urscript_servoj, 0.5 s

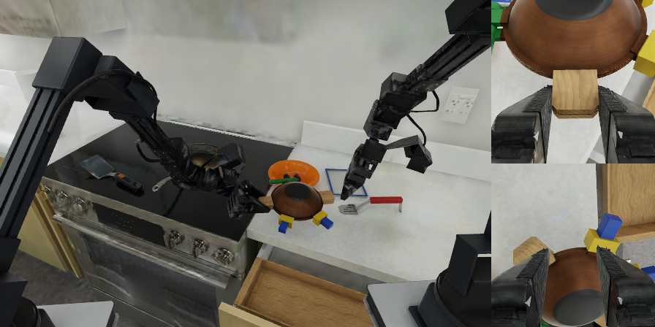R joints -2 11 32 15 48 108, 334 -262 165, -4 19 -98, -84 52 14, 38. L joints -28 46 12 79 -48 -29, 383 -78 100, 8 -88 -47, -100 -4 -8, 34. Camera -186 16 596, 84 -6 -54, -8 -100 0
servoj([-0.0351, 0.1943, 0.5631, 0.2638, 0.8439, 1.8910]) # right
rq_move(107) # right
servoj([-0.4970, 0.8059, 0.2150, 1.3795, -0.8425, -0.5010]) # left
rq_move(123) # left

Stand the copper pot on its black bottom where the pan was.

servoj([-0.1589, 0.1055, 0.5187, 0.4354, 1.0384, 1.4714]) # right
rq_move(106) # right
servoj([-0.4074, 0.6517, 0.3493, 1.3885, -1.0579, -0.1541]) # left
rq_move(255) # left
